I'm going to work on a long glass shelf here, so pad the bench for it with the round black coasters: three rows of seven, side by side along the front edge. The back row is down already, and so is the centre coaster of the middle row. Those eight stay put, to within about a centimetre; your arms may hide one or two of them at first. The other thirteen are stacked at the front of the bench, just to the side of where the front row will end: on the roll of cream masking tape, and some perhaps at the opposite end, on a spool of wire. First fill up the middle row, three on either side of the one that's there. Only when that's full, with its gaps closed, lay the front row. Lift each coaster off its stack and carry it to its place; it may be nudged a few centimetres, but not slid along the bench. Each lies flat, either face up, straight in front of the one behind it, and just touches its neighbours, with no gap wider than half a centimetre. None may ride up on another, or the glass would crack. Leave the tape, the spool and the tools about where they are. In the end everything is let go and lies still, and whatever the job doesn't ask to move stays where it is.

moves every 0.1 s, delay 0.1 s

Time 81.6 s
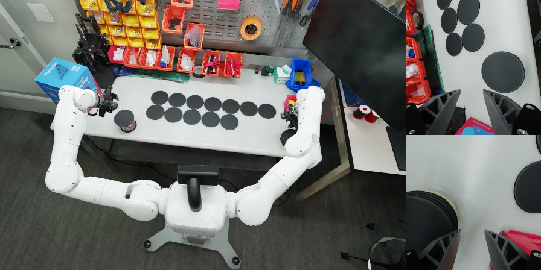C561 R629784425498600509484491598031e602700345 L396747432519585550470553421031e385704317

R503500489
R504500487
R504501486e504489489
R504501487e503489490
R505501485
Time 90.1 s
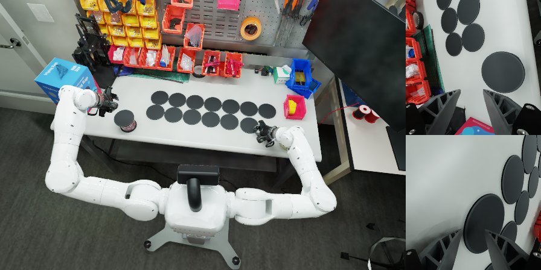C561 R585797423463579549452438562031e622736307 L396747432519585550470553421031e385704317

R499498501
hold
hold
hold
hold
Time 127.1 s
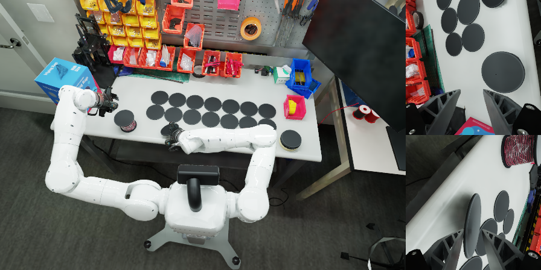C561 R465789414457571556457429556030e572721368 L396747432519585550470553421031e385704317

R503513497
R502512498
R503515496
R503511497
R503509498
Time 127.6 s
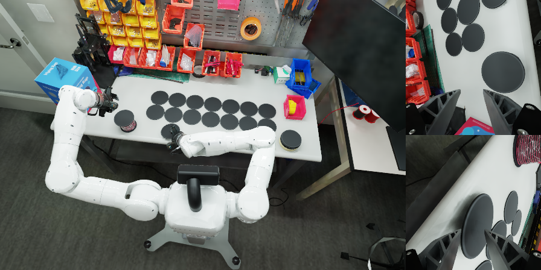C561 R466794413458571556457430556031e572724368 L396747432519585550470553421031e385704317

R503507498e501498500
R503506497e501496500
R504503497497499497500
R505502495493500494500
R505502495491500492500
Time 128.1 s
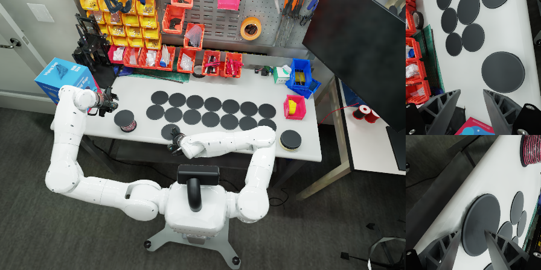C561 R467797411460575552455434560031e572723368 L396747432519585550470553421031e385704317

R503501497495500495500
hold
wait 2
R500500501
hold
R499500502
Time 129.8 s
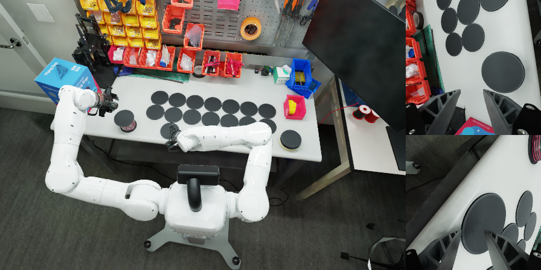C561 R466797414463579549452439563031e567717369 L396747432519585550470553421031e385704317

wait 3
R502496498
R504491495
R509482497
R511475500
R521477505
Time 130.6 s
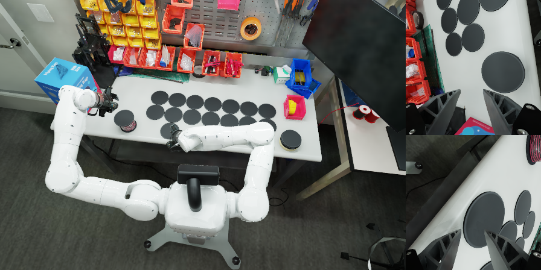C561 R469792412464580548452439563031e571714367 L396747432519585550470553421031e385704317

R530482505
R535486506
R536491506
R538495506
R538497505499501500500e530491482
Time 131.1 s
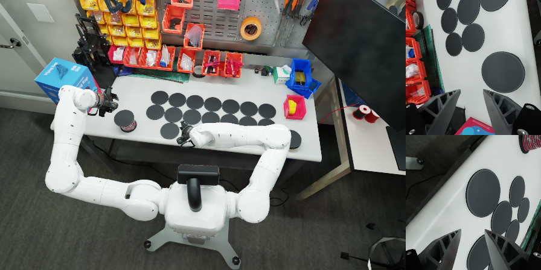C561 R487786414463579548452439563031e586708360 L396747432519585550470553421031e385704317

R538497505498502499500e527491482
R538496507499503499500
R538497506498503499500
R538498505497503499500
R538497506497503498500
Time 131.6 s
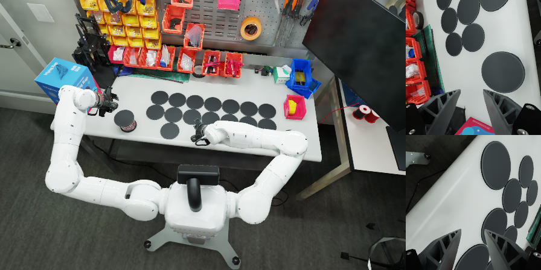C561 R503785416466582546453443567031e597706352 L396747432519585550470553421031e385704317

R537497506497504498500
R537497507497504498500
R538497508497505498500
R538497508497505498500
R538497507496505498500
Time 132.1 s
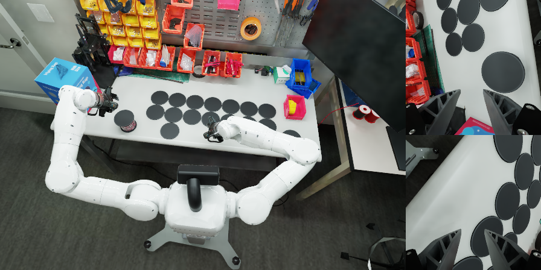C561 R521785417471586542456449574031e605706343 L396747432519585550470553421031e385704317

R539497507496505498500
R538496508496505498500e512506487
R538497507495506498500e510506489
R537497507495506498500
R536497507495505498500
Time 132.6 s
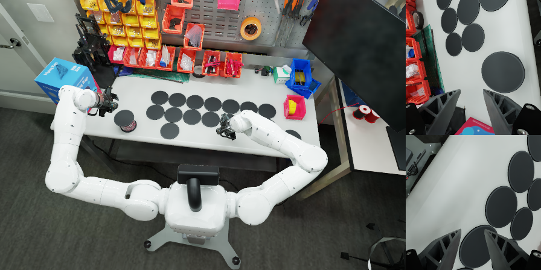C561 R540784419478591536460458582031e610707337 L396747432519585550470553421031e385704317

R537497507496506497500
R539497507495506497500
R538497506495505497500
R538497507495506498500
R538498507495506498500
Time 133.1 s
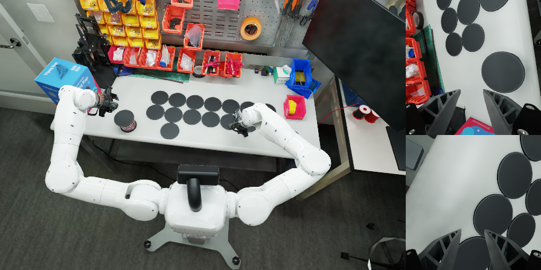C561 R558783420485595529466468588031e612706334 L396747432519585550470553421031e385704317

R538498507495506498500
R538497506496506497500
R538497506496506497500
R538498506495505498500
R538498506495505498500
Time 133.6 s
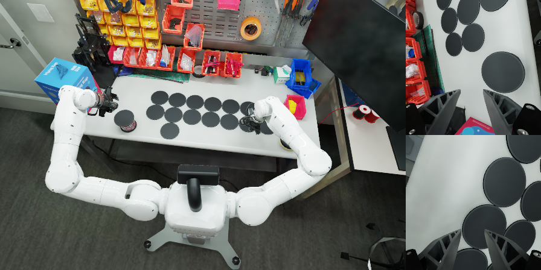C561 R577782422491597521473477594031e612706334 L396747432519585550470553421031e385704317

R538498506496505498500
R537499505496505498500
R537500505496505498500
R537500505496504498500
R537501504496504498500
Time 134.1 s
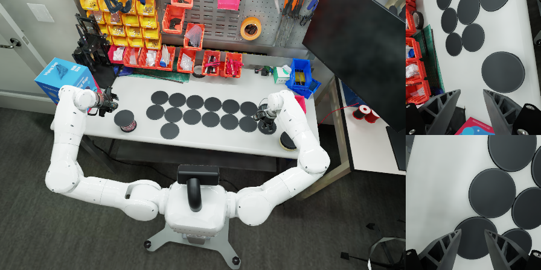C561 R595781424495599515479485597031e610706336 L396747432519585550470553421031e385704317

R537501504497504498500
R538501504497503498500
R537501504497503499500
R537502505498503499500e491497510
R536502504e491497510
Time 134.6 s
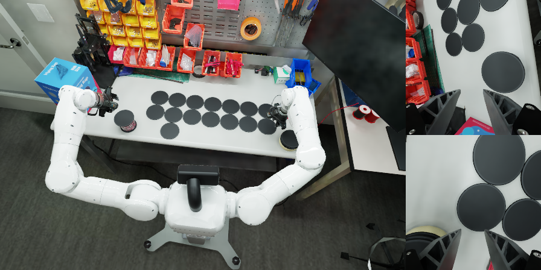C561 R612782426497599510483490598031e608706340 L396747432519585550470553421031e385704317

R534501504499502498500
R525500503
R518504502
R515506501
R513506500
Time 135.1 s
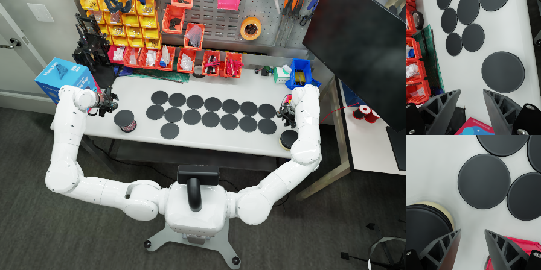C561 R625783427499600509484491598031e605706343 L396747432519585550470553421031e385704317

R510505500e494499507
R508504501e493498507
R511502500
R507501501
R503504500
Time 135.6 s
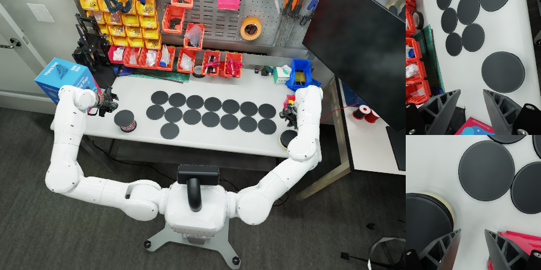C561 R629784427499600509485491598031e604707346 L396747432519585550470553421031e385704317

R502507500
R503507500
R503505499
R501502500e496498503
Re496498503
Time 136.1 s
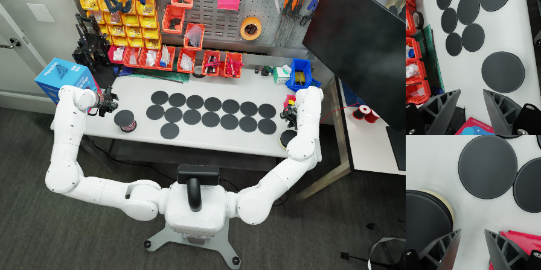C561 R629786428498600509485491598031e603707346 L396747432519585550470553421031e385704317

R503499499
hold
hold
hold
hold
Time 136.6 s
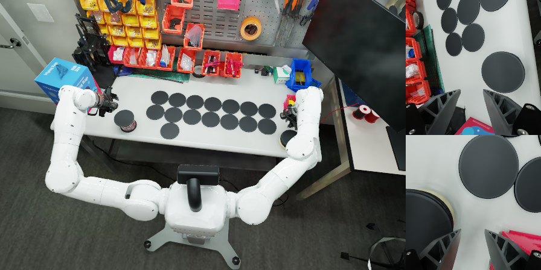C561 R630786427499600509484491598031e603707346 L396747432519585550470553421031e385704317

R499503498
R499506496
R501505494
R501502493
R502500492
R503500491e504493492
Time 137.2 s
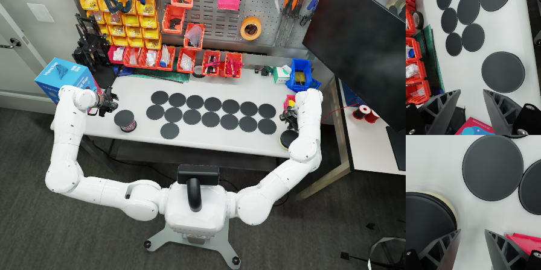C561 R629788425499600509484491598031e605706343 L396747432519585550470553421031e385704317

R503500490e504492492
R504500488
R504500488
R503500489
R503501489
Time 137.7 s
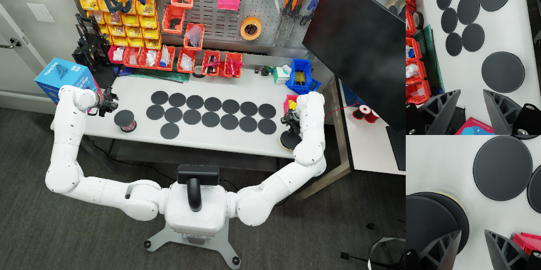C561 R630787420499600509484491598031e609703337 L396747432519585550470553421031e385704317

R503501489
R502494492506500501500
R501486496513500503500
R502487487513500504500
R503491477511500503500e525517445
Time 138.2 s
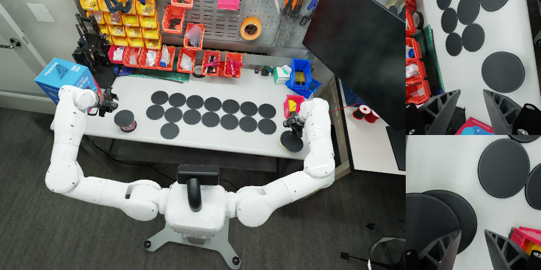C561 R632784416498598522485478596031e616709322 L396747432519585550470553421031e385704317

R503494470513500503500
R502492469516500504500
R498492470519499507500
R495489475523499508500
R498487475524500508500
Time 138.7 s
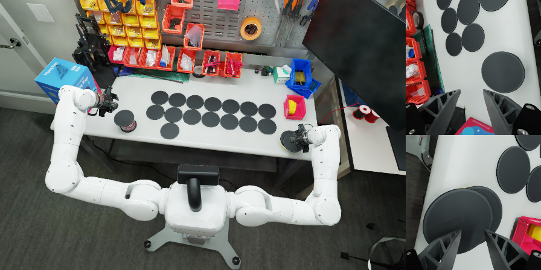C561 R634781399494589546485454587031e620739293 L396747432519585550470553421031e385704317

R504489470521501506500e472550451
R507498467517501504500e475526447
R509507464512501502500
R505519476507501502500
R502525491504501501500e488501474
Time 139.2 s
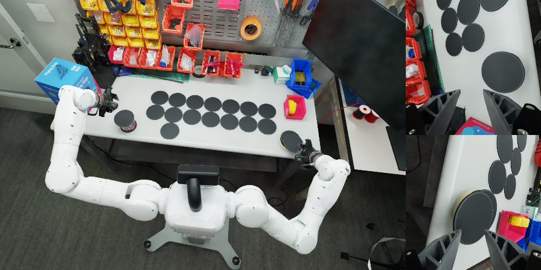C561 R636781386490571569488430570031e607762276 L396747432519585550470553421031e385704317

R498523504e500489483
R497522507
R497515511
R497512510
R498506506500500501494
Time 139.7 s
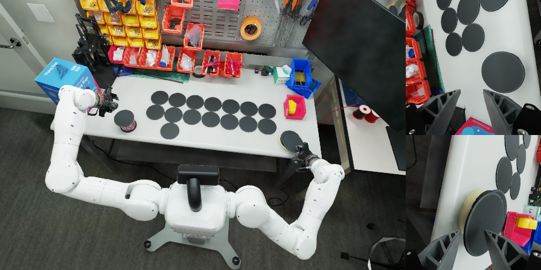C561 R635789390489571570488429570031e606761272 L396747432519585550470553421031e385704317

R499503503500500501494e503495500
R500490501500500500490e507489499
R500480499499500500493
R501472502499500499490
R500471506500500499493
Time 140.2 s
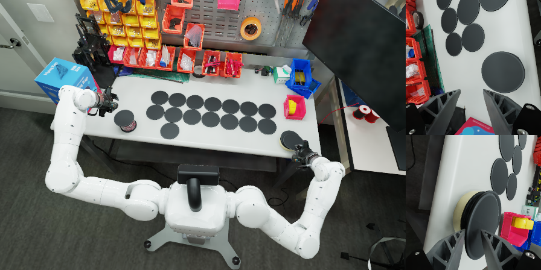C561 R635783391489571570489429570018e609757273 L396747432519585550470553421031e385704317

R499474510500500499491
R498476512500500499494e514477506
R499481511500500500487e512477504
R500489508499500499490
R501491504
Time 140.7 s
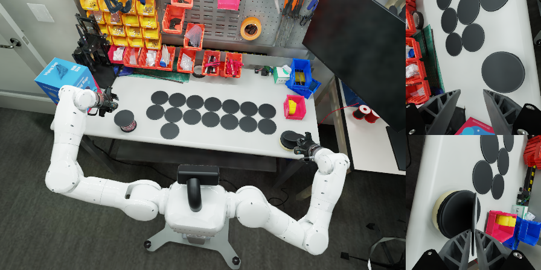C561 R634772396489570570489429570005e614750276 L396747432519585550470553421031e385704317

R501489501
R501484500
R501479501e506485501
R501485501e505487500
R502496500
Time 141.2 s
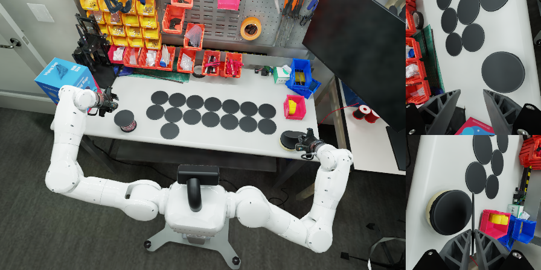C561 R634764396489571570488429570004e616746277 L396747432519585550470553421031e385704317

R501501499
R501500500
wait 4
R486501501
R471501502500499500497
R465501503
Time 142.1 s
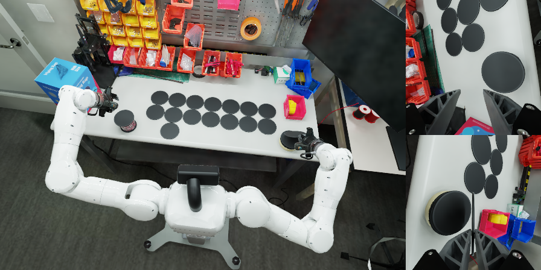C561 R629764397490571570489429570004e616745276 L396747432519585550470553421031e385704317

R465501503500497500497e500493494
R463502503500497500497e501490494
R463502502500497499497
R462502503500496499497
R461502504500495500497
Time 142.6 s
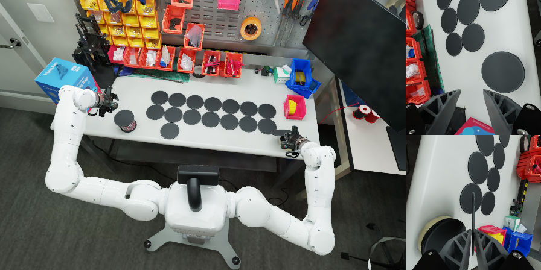C561 R612765399487570570486429569004e616743275 L396747432519585550470553421031e385704317

R462502504499495500497
R462502504500495500497
R461502505500495499497
R462504505500495500497e506485508
R462504506500494500497e506483510
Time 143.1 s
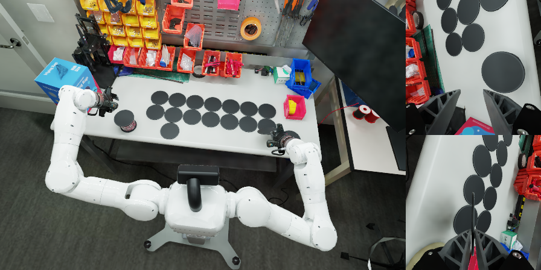C561 R593765403481570569482429568004e618740279 L396747432519585550470553421031e385704317

R463505505499494499497
R463503505499494499497
R462504505500493500497
R461504506500493500497
R463505505499494500497
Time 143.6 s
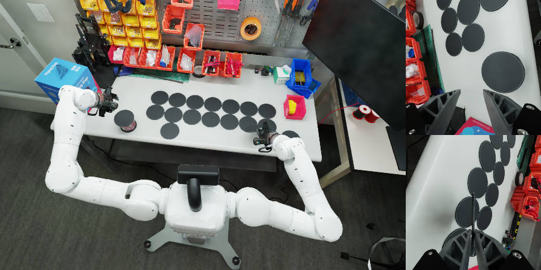C561 R576766407475570566475429566004e621733286 L396747432519585550470553421031e385704317

R462505505500493499497
R462505505500493499497
R462505504499494500497
R462504503499494500497
R462505502500493499497
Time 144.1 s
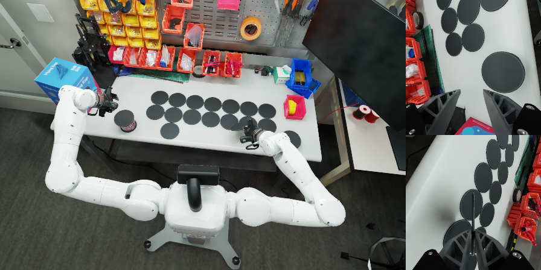C561 R558768410469571564469429563004e623726298 L396747432519585550470553421031e385704317

R463505501500493499497
R462505500499494500497
R461505500500494500497
R463505499500494499497
R463506497499495499497
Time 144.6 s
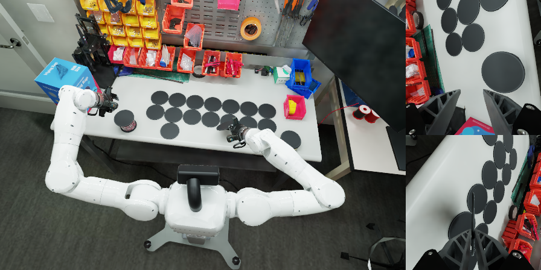C561 R540769412463571560463429560004e622718312 L396747432519585550470553421031e385704317

R462504498500495500497e491494531
R462503498500495500497e490497531
R462504498500496500497
R461504498500496500497
R463504498500496500497
